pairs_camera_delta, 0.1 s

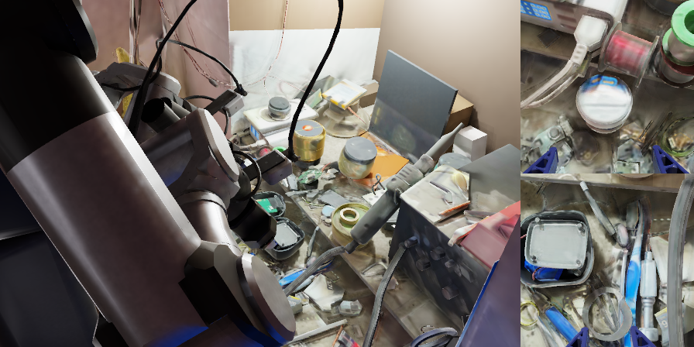R 11 105 867, 43 40 81, 60 54 -59, 26. L -48 -23 1083, 48 24 84, 70 48 -53, 56. Camera 779, 0 -74 -67

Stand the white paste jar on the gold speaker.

R: position x=-10 y=+4 z=-4 rotation rx=+0.4 ry=-2.3 rz=-2.8 grip=-1 | L: position x=-1 y=+2 z=+2 rotation rx=+0.2 ry=-0.4 rz=+0.1 grip=+1
